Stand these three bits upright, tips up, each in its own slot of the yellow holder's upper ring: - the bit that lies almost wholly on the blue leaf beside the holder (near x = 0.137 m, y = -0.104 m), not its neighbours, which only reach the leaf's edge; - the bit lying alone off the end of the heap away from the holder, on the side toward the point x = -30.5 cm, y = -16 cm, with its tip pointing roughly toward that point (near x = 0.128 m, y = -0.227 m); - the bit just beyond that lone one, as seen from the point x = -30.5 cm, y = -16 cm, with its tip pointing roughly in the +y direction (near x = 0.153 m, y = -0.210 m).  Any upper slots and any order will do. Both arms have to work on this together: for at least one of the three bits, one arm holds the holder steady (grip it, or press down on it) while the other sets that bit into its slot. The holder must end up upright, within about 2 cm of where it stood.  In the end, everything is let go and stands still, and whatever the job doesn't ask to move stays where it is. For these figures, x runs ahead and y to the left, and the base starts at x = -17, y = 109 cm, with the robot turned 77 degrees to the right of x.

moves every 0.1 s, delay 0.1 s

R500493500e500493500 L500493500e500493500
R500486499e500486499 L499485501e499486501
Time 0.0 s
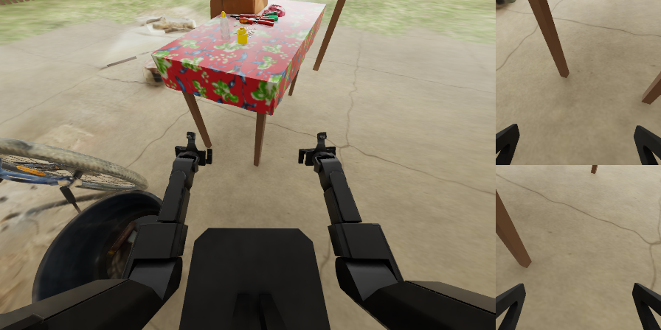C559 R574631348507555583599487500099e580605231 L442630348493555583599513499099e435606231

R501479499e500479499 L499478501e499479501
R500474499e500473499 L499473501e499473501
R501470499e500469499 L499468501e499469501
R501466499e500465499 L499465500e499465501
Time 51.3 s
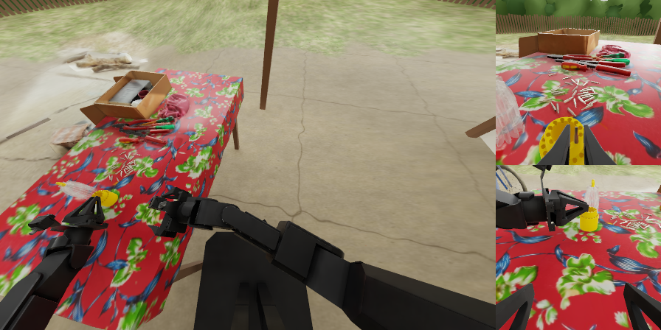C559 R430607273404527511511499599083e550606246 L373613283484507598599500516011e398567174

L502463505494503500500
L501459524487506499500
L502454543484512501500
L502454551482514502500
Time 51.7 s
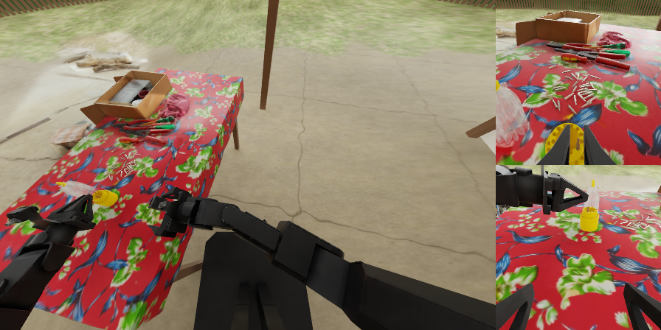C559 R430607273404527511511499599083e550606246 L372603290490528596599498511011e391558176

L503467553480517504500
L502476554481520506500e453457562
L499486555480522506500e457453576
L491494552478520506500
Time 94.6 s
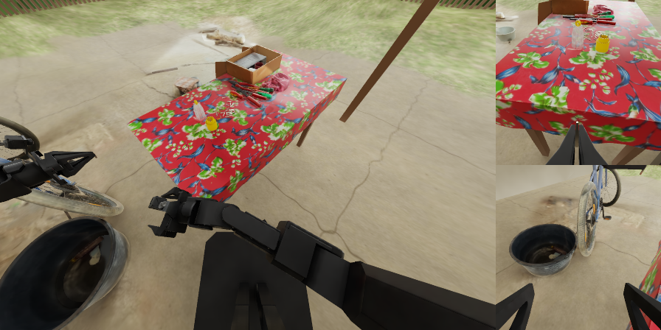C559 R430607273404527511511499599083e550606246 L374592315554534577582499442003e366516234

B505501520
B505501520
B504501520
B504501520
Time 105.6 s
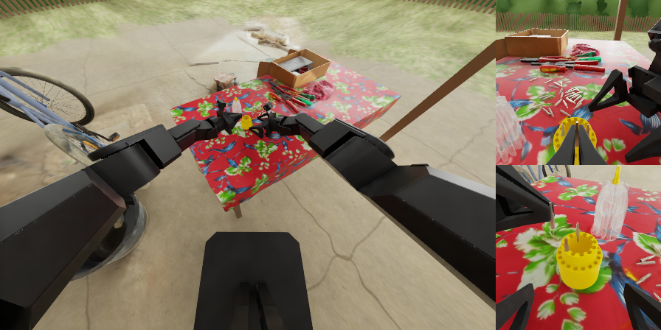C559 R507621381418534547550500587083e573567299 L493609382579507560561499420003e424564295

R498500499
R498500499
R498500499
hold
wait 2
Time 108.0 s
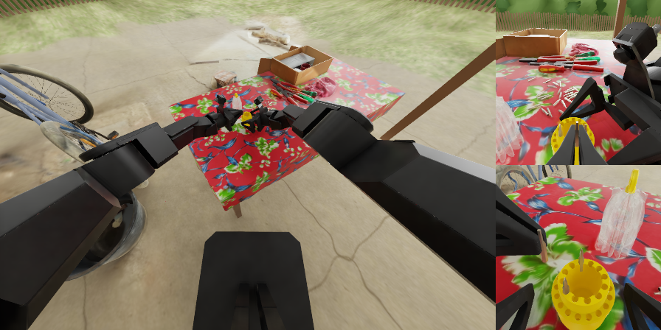C559 R497618386419535546549500587083e555554307 L494603381580508560560499420003e421563294

R494498505 L498500501
R494498505 L498503501
R497501503 L498501501
R498499503500501501495 L498499501
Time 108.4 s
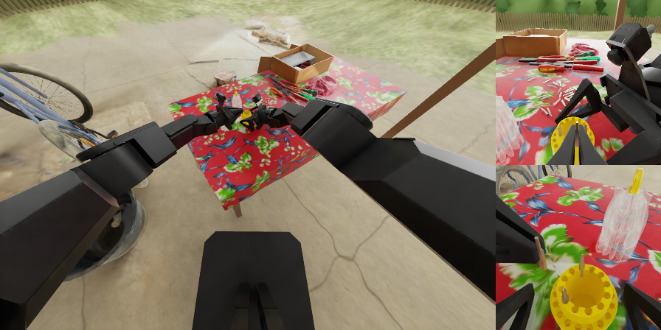C559 R495616387419535546549499587082e555553307 L494601381580507560560499420003e420562294

R499497503500501501495 L498498501
R499496503500501502493 L498498501
R499495503500501502495 L498498501
R499495503
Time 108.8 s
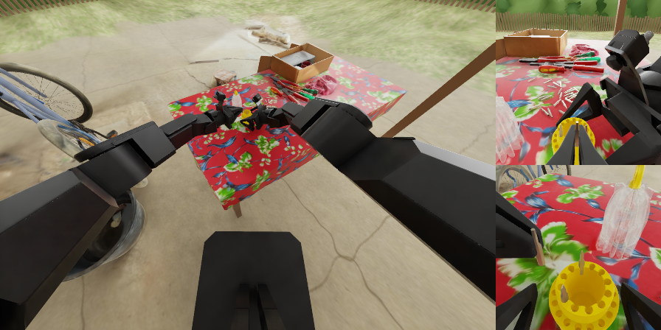C559 R495615387419535547550500587074e554552308 L493600381580507560560499420003e420563294

R499497502
R499499501
hold
R500501500500500500495
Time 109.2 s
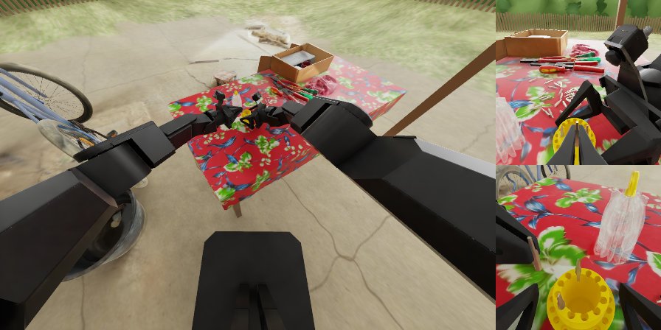C559 R495614387419535547550500587073e554552308 L493600382580507560560499420003e419562294

R500501500500500500495
R500501500500500500492
R500501500500500500492
R500501500501500499492
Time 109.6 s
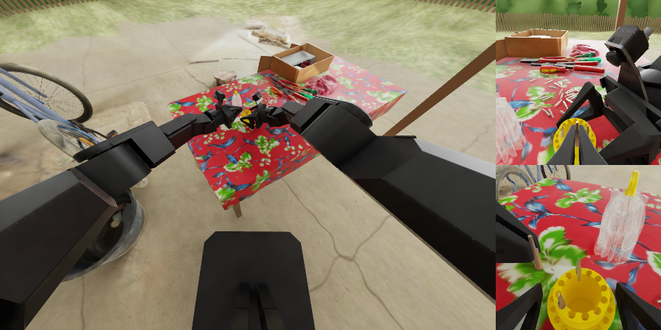C559 R495614387419534547550501587063e554552308 L493600382580507560560499420003e419562294

R500502500500500499492e504503498
R500504499499499498494e507506497
R498491505499505510500 L500502500
R504502500 L500502500
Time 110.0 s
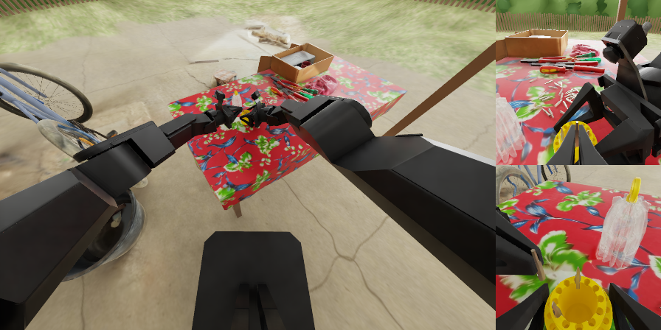C559 R492611388418533546549500587055e554552308 L493600382580507560560499420003e419562294

R509510498 L500502500
R508509499 L500502500
R505505500499501499495
R502502501500501500495 L500502500
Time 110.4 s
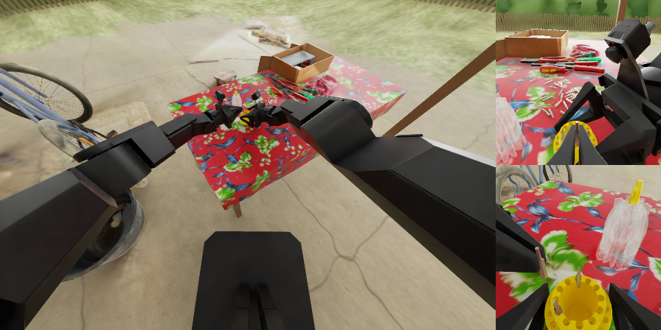C559 R495613387418534546549500587053e554552308 L493600382580507560560499420003e419562294

R500501501500500500492
R498502500500500499492 L500502500
R499500500500500500495 L500502500
R499501499500500500506 L500502500
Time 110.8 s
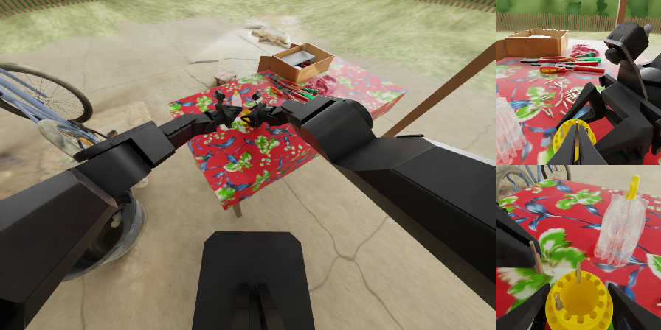C559 R495614388418533547550500587052e555552308 L493600382580507560560499420003e419562294

R499502499e500503498 L500502500
R496502499e502506497 L500502500
R497500501496504508500
R500510494501497497500 L500502500
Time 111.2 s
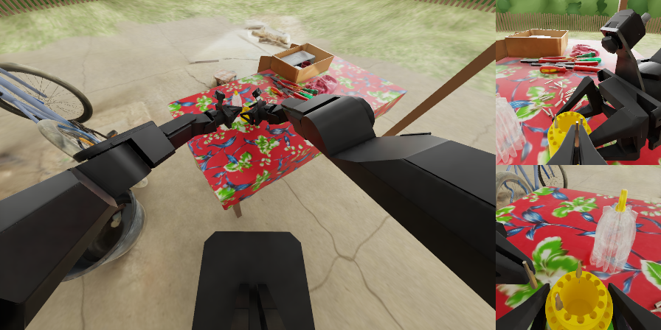C559 R494614387418535546550501587053e555551308 L493600382580507560560499420003e419562294

R503499502e497497501 L500502500
R503498503e495493502
R501506497501497494500 L500502500
R496497502498502504500 L500502500
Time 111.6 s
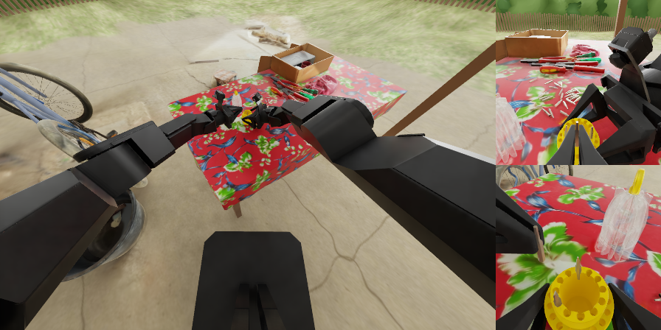C559 R497614388419536547550499587052e555552308 L493600382580507560560499420003e419562294

R493499499e499506497
R494496500502499502500e498503498
R505507498502497494500
R502498503
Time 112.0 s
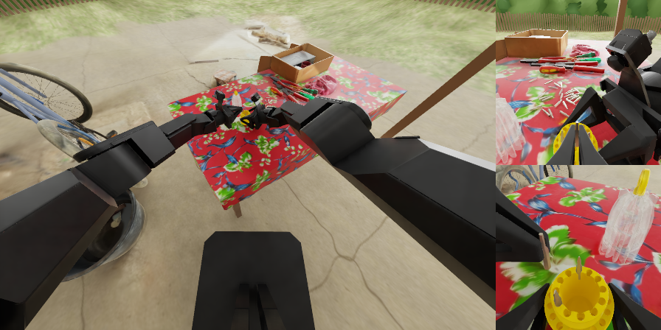C559 R495615387418534547550501587052e554552308 L493600382580507560560499420003e419562294

R501499502
hold
R499498501
hold
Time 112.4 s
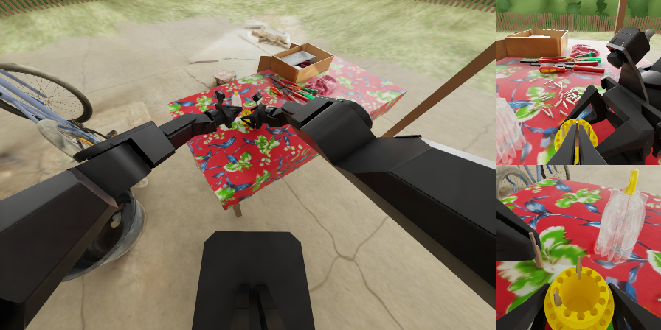C559 R496614387419534547551501586052e554552308 L493600382580507560560499420003e419562294

R497500500e503505498
R495501498e504508496
R496497502499502506500
R501505498
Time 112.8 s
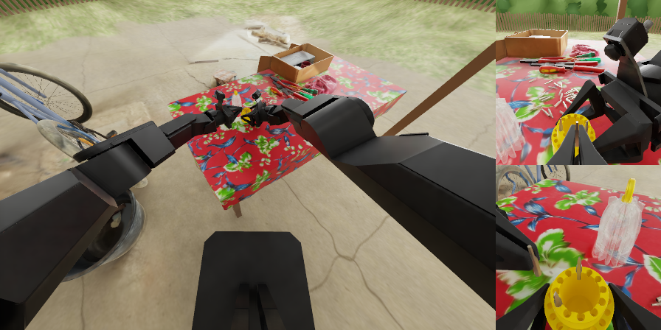C559 R494612388419535547550500587052e555551308 L493600382580507560560499420003e419562294

R502505498e498502499
R509504502e498496501
R509515496501496490500
R503503500
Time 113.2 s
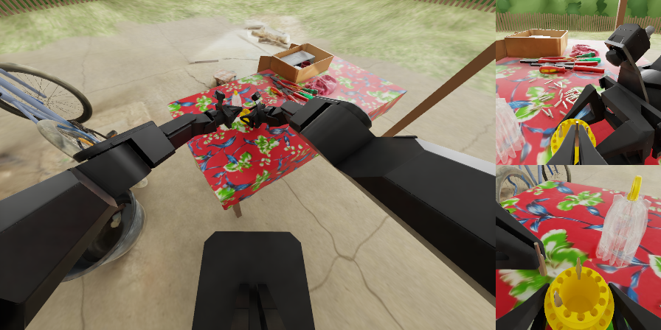C559 R495614387419534547550500587052e554552308 L493600382580507560560499420003e419562294

R498501499
R496499500
R497500500
R498501499 L500502500
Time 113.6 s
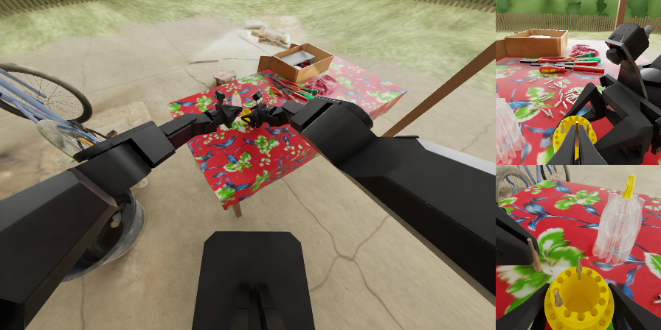C559 R495614388419534547550500587052e554552308 L493600382580507560560499420003e419562294

hold
R499503499
R499502500
hold
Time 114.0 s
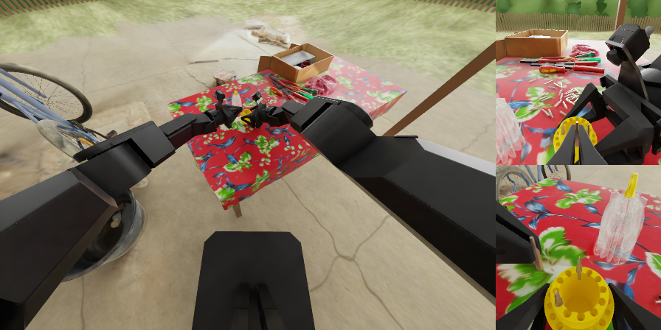C559 R495614388418534547550500587052e554552308 L493600382580507560560499420003e419562294

hold
R499502500
L502502502
L504503504
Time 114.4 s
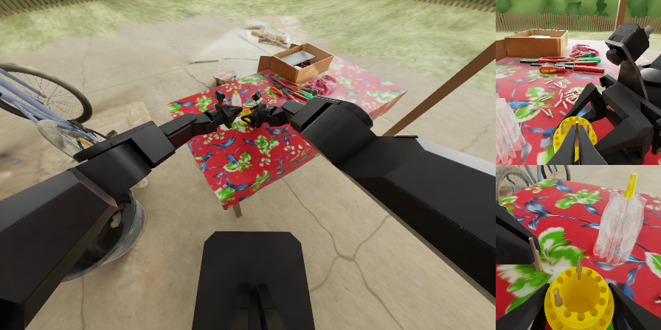C559 R495614388419534547550500587052e554552308 L493600382579507560561499420003e420562294

L504504506
L506504506
L506506505
L504507503
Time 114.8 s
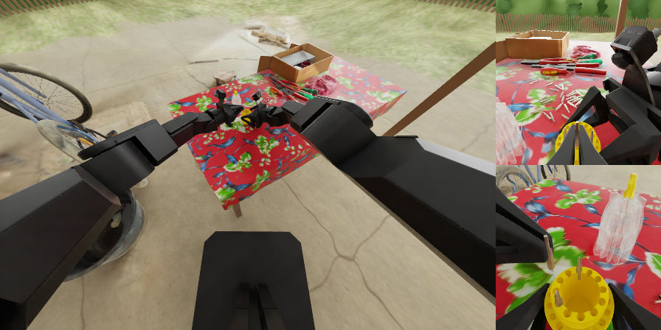C559 R495614388419534547550500587052e554552308 L495600384579506561561499421003e422562295

L502507501
L501507500
L502507500
L503506500
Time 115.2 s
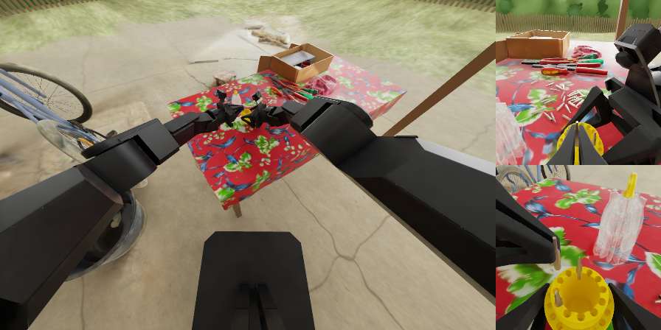C559 R495614388419534547550500587052e554552308 L494601384579506561561499421003e423562296

L503505499
L503504499
L502505499
L502504500
L501503500
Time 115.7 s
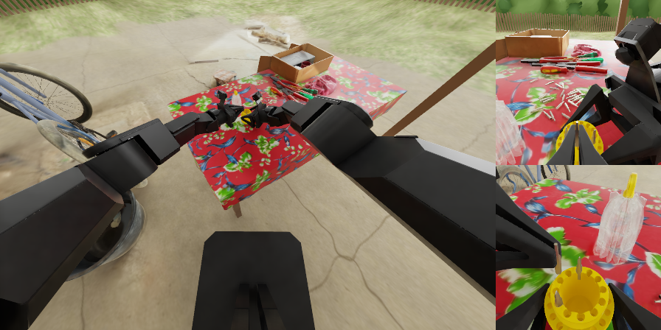C559 R495614388419534547550500587052e554552308 L495601384579507560561499421003e423562296

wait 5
L500502500
L501503500
L501504499
L502504499
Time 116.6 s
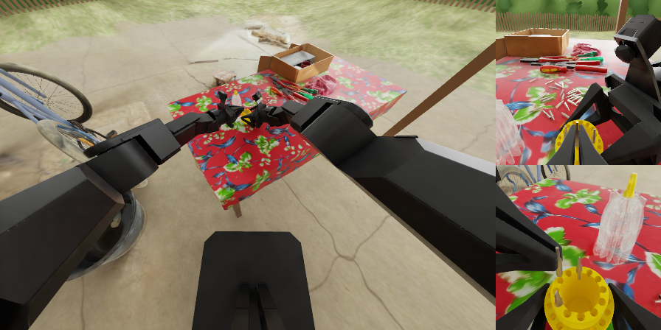C559 R495614388419534547550500587052e554552308 L495602384579507560561499421003e424562296

L502504499
L502504499
L501503499
L501503499
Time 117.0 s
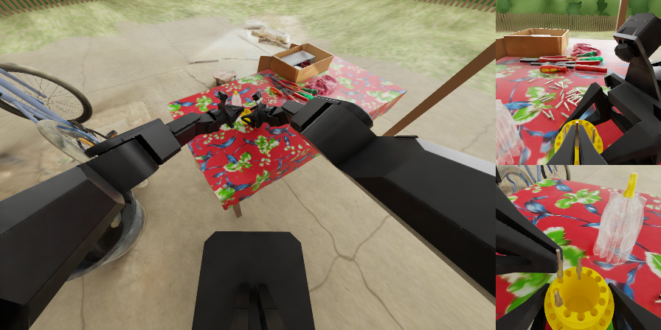C559 R495614388419534547550500587052e554552308 L495602384579507560560499420003e424562296

L501503499
L501503499
L501503499
L501503499
L501503499
L500503499
L500503499
hold
L500502500
L500502500
L500504500
L500504499
L499505500
L499504500
L499505500
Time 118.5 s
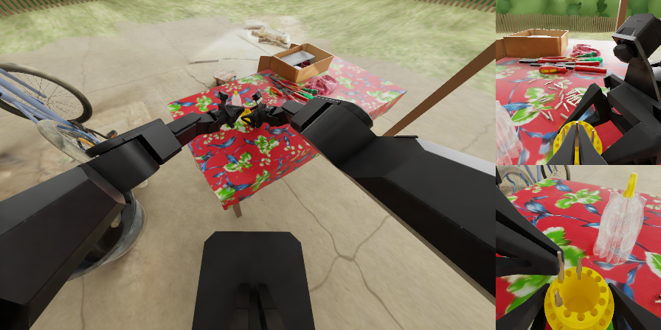C559 R495614388419534547550500587052e554552308 L495602384579507561561500421003e424562296

L499505500
L500504500
L499505500
L499504500
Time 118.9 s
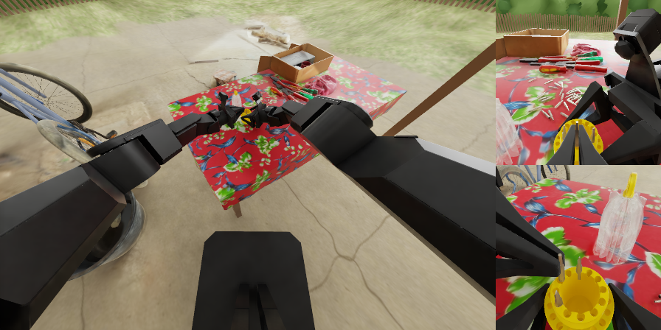C559 R495614388419534547550500587052e554552308 L495603384579506560561500420003e425562297

L499504500
L499504500
L499504500
L499503500
L499503500
L500503500
L499503500
L499502500
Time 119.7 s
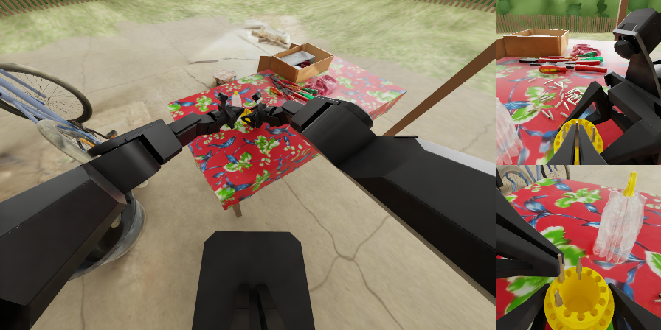C559 R495614388419535547550500587052e554552308 L495603384579506560560500420003e425562297

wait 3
L500501500
L500502500
L500503500
L500504500
L500504500
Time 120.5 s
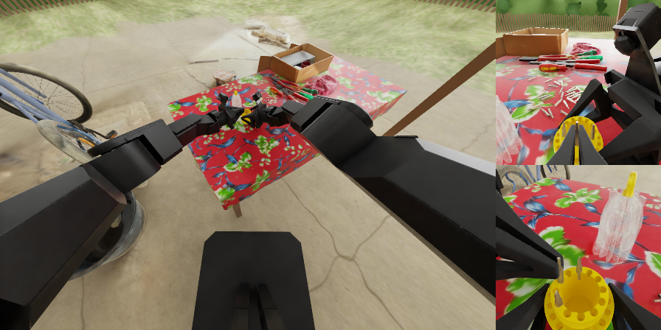C559 R495614388419535547550500587052e554552308 L495603384580507560560500420003e425562297

L500503500
L500503500
L500503500
L500503500
L500503500
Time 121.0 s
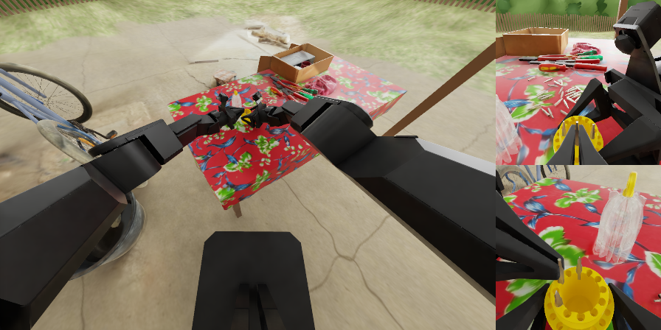C559 R495614388419535547550500587052e554552308 L495604384580507560560500420003e425562297

L500503499
L500502499
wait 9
L501501500501500500514
L501500500501500500505
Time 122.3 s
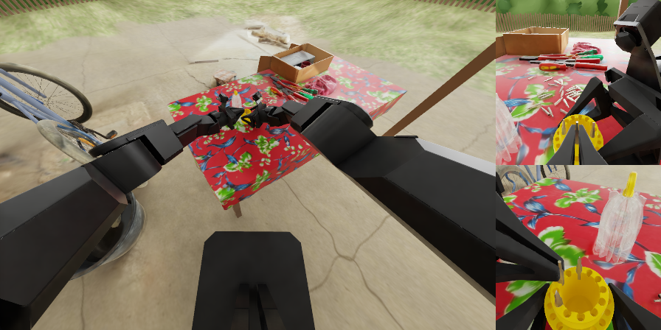C559 R495614388419535547550500587052e554552308 L495604384579507561561500421005e425563297

L501501499500501500506
hold
L495500497
L490499494
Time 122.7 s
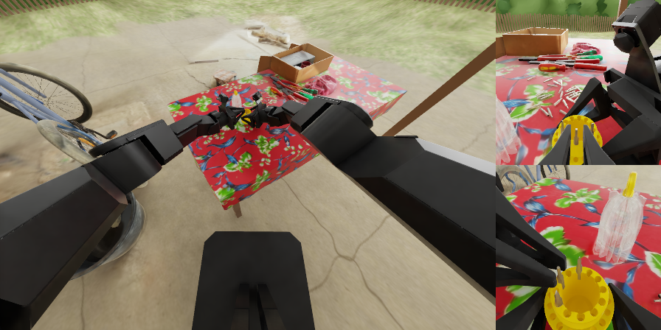C559 R495614388419535547550500587052e554552308 L496604384580506560560500420010e424563296

L486492492
L485485492
R501502500500500500508 L485472491501499498507
L485464489502500497507
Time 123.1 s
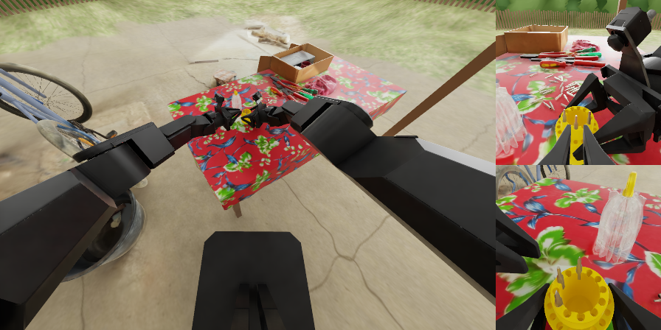C559 R495614388419535547550500587052e554552308 L490600380579509561561499421013e417562292

Re497498501 L490474491
R501500500500500500514e497498501 L486479489501500499512
R500501500500500500509e497498501 L480481485500500499512
R502509497500498496500 L474477481501500499506
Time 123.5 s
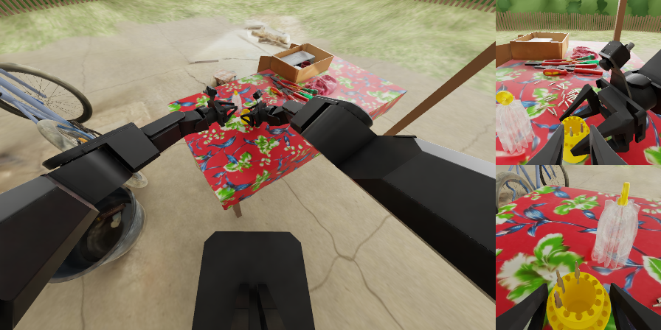C559 R495614387419535546549499587062e554552308 L484591374580508560560499420027e406560287

R499499501499502503510 L478483490
R500501500500500500510 L492488494
R504501498500500499515 L500494498
R507502495500500499510 L500496499
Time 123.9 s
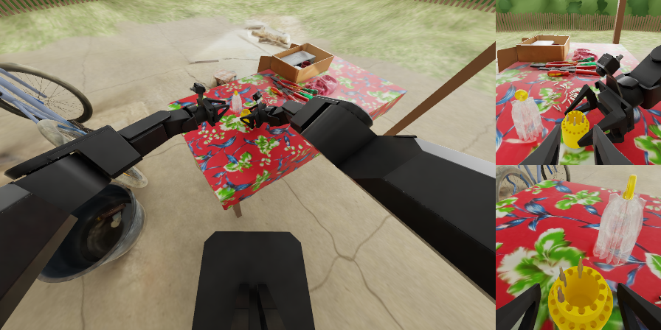C559 R495613387417531547549501587074e551549308 L480588372580508560560500420028e401559283

R520501492499501496506 L499497501
R533511488499501497500 L498509502
R531515494497504495500e502493501 L497507502
R518508497498502497500e511497500 L496505503
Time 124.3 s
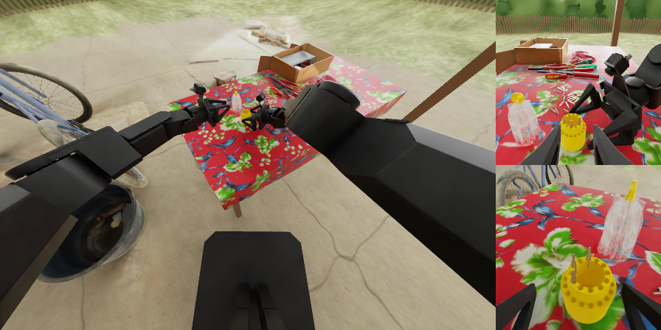C559 R499614383418534545548499588079e542542310 L480589371580506560560500420028e401559283

R511492500 L498496503
R510490500 L500488503
R521504494e508496499 L500506503
R521504494 L500506503
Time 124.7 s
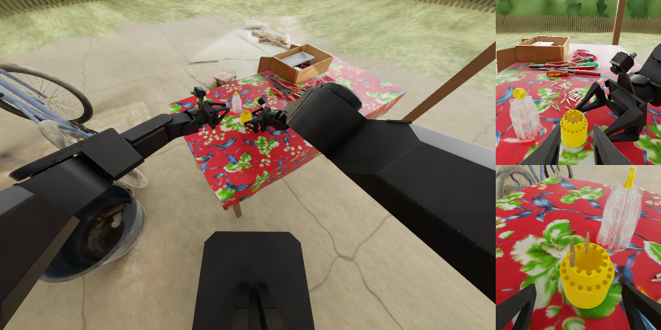C559 R500615382417533545547499588079e543543310 L480590372580505560560501420028e402560283

R519504497498503499500 L499506502
R514500498499503499500 L498498501
R510495500 L498493502e504495498
R509493499 L498492503e504494498
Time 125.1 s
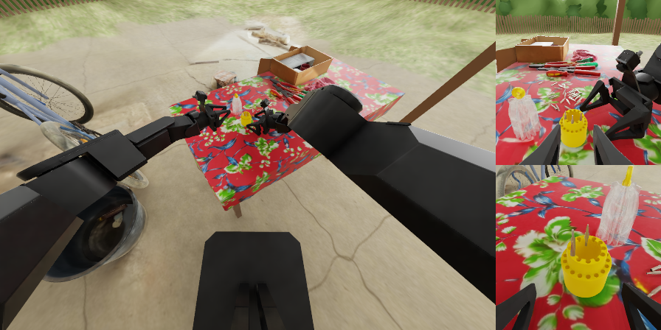C559 R503618381418534546548499588079e544544310 L480594371580507559559501420028e403561283

R509491500 L498487504
R520504494 L497501505
R520504494 L497501505
R519506494497502498500 L497501505
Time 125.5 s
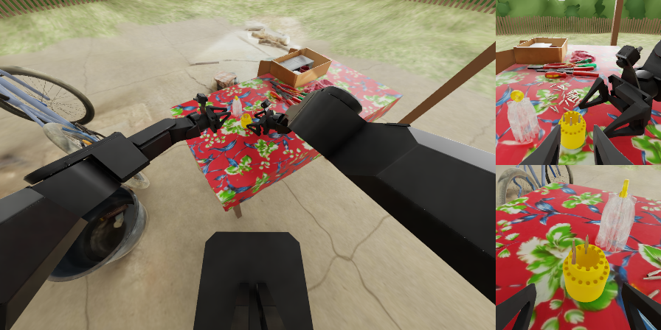C559 R504619380417532546549500587079e545545309 L480597372580507560560500420028e404563282

R513498498 L498494502
R510491501 L498492503
R510494501 L499493502
R516500497 L499502502
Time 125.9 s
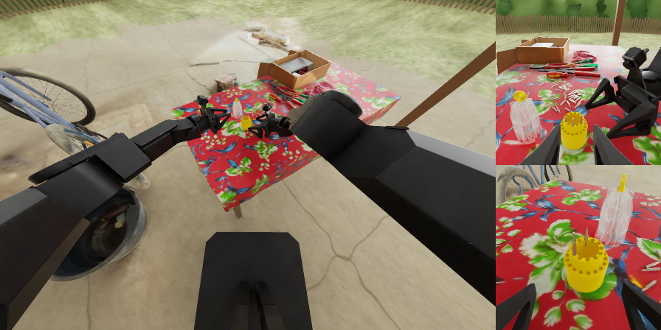C559 R505621380418533546549501587079e545547309 L480597372580506560560500420028e405564283

R516500497 L499501502
R516500497 L499500502
R520503494 L499503501
R519500496 L499501502
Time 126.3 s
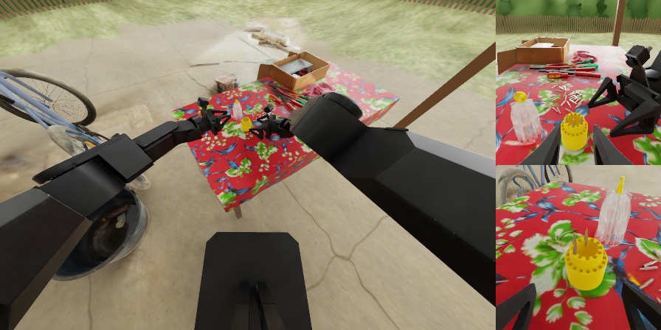C559 R507622379417532546549500587079e546547309 L480599372580505560560501420028e406564283

R515499497 L499500502
R513499495 L499502501
R511497496 L499501502
R511498496 L499501501
